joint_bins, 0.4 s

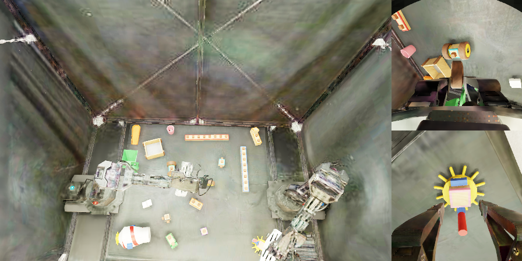R joints 57 -7 43 0 53 -90, -219 -322 59, 1 -1 -100, -84 53 -1, 44. L joints -2 23 -8 24 100 2, 80 103 151, 42 41 -81, -91 17 -38, 19. Camera -219 11 1244, 44 0 -90, 3 -100 2

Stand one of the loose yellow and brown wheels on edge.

128 128 128 128 128 128 220 107 121 153 170 102 102 0
